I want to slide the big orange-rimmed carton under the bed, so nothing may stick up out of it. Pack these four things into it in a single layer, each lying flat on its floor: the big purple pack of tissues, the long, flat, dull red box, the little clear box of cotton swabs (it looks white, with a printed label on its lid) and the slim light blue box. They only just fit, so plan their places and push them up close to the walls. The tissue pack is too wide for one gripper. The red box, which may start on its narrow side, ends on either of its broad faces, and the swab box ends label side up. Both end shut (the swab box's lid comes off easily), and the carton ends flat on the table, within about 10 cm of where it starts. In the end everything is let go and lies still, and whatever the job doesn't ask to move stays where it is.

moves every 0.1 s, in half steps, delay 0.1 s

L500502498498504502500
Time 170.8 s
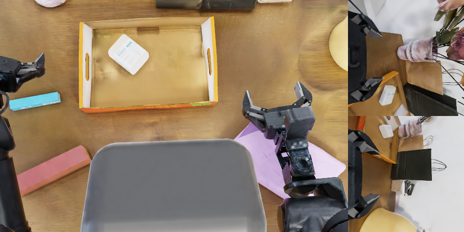C578 R550730323483526595598500517107e566686190 L411733343520558579597499476107e427698221

L499504494496506503500
L500510488493514507494
L502516482489522512494e426480488
L499518476488526514489e412472488
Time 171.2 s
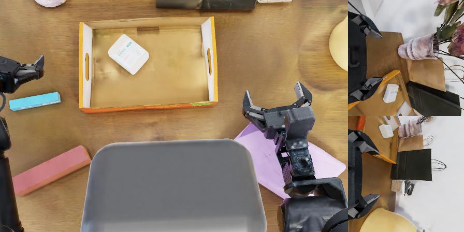C578 R550730323483526595598500517107e566686190 L412733341525562574594502467102e420696221

L496522472486528516493
L500522474486530514490
L500522474486530516493
L498520474486530516490
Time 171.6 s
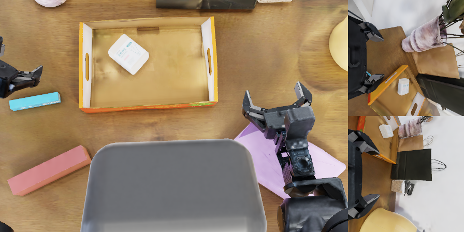C578 R550730323483526595598500517107e566686190 L411737336532571562585507447090e406691221

L500520474486530514493
L497520476486528516490
L497518478486528516493
L499516478486530516490
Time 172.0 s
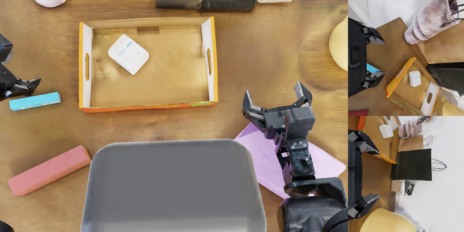C578 R550730323483526595598500517107e566686190 L411741331536581547570509430079e396685223

L499516478486530516493
L499518478488530514490
L497518478488530514493
L495518478486528516490
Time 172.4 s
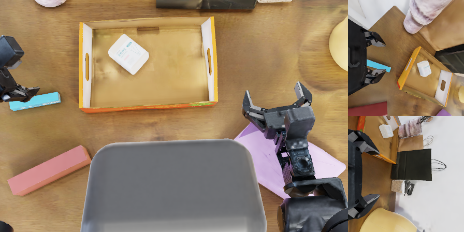C578 R550730323483526595598500517107e566686190 L411744326536588530552508415067e389680227

L497514480488528516493
L499514480488528514490
L498514482489524512493
L498510488493518509500
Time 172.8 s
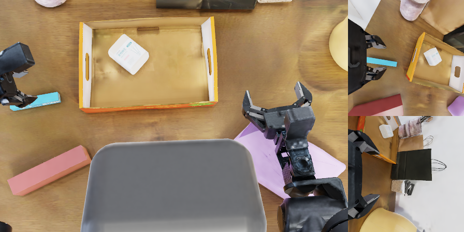C578 R550730323483526595598500517107e566686190 L411747322532594516534505406056e385675231

L498508488493516509494
L498508488493516509495
L498508488493516507500
L499508490495512507500
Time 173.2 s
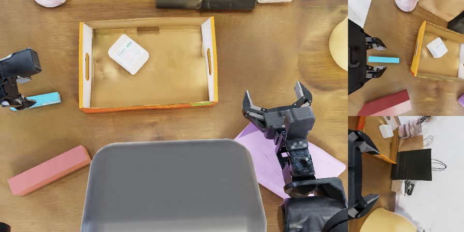C578 R550730323483526595598500517107e566686190 L411748319528596508523501403050e384674233

L497506494495508507500
L499504496496504503500
hold
hold
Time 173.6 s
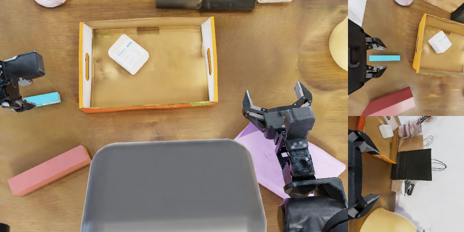C578 R550730323483526595598500517107e566686190 L411749318525597505519500402050e383672235

hold
Le481476511
Le467454523
L496498501e464444529
Le468444533
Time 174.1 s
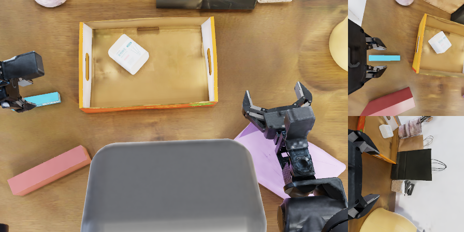C578 R550730323483526595598500517107e566686190 L411750318526596505520500402050e379666239

L498498500e472442534
L496496503e477440537
L496496503e481440539
L494496503e485440540
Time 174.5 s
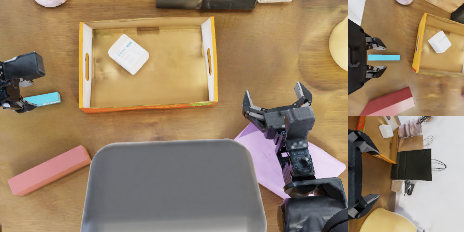C578 R550730323483526595598500517107e566686190 L411750318526596505520499402050e374654246

L494496503e490440544
L493494507e494440545
L493494509e500440546
L491494507e501452536
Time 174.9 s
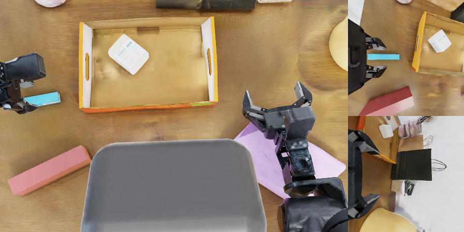C578 R550730323483526595598500517107e566686190 L411750317527596505520499402050e372644253

L493494507
L497496506
hold
hold
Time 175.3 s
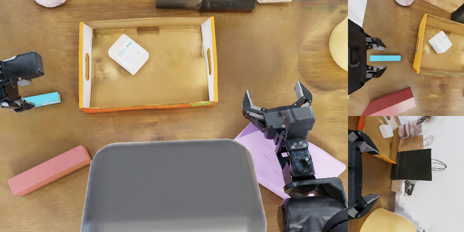C578 R550730323483526595598500517107e566686190 L410749318525597505520500402050e372639257

hold
L502510500
L502518498
L503540494
L503560492
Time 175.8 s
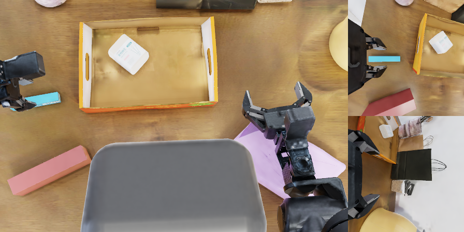C578 R550730323483526595598500517107e566686190 L411753319526597506520501402050e374641258

L501562490
L499556490
L499538494
L499522494
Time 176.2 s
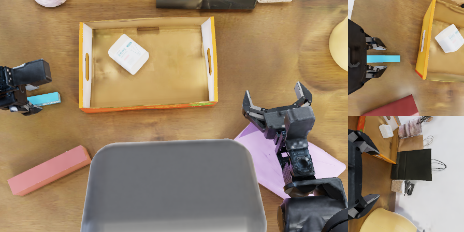C578 R550730323483526595598500517107e566686190 L411763318525597505519500402050e377646262

L499510496500500500460
L501506496500502500460
L501504496500502500472
L499502496500500500491
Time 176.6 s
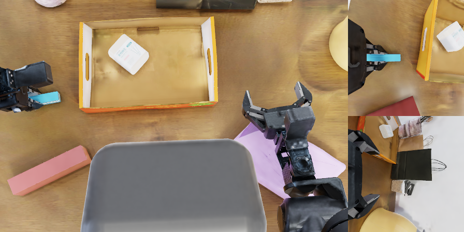C578 R550730323483526595598500517107e566686190 L411764318526596505519500402016e377647262

L499502496500500500495
L499502496498500500495
L499504496498500500495
L499496496500500500505
L499488496
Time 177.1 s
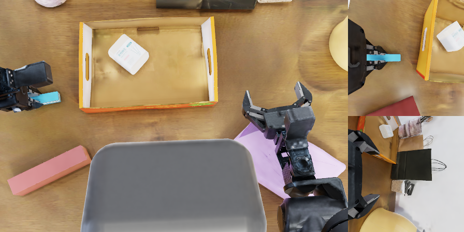C578 R550730323483526595598500517107e566686190 L411763318526596505519500402016e376646261

L500470498500496500500
L502458502500494500500
L507448505500486500500
L511444509500478500500
